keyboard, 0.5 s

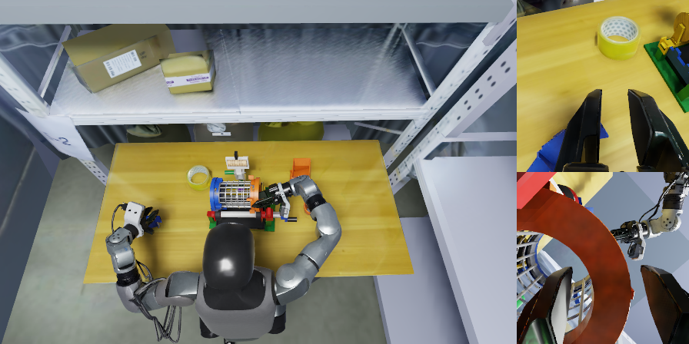R 7 916 364, -92 31 -25, -4 -69 -72, 49. L -337 939 337, 34 51 79, 93 -4 -38, 19. Camera 1116, 2 89 46, 100 -2 0

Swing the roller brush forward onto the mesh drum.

R> d28 r10 w6 z2 L> d37 r22 w24 e4 z23
